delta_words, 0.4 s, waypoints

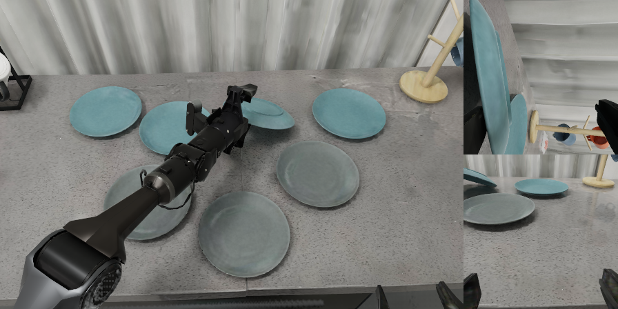R 295 582 176, 1 19 98, 100 -4 0, 98. L 36 534 559, 50 20 85, 10 -98 18, 82. Camera 657, 0 78 62, 100 0 0

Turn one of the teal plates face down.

L right 3 down 62 away 6 tipnear 18 tipleft 10 open 17
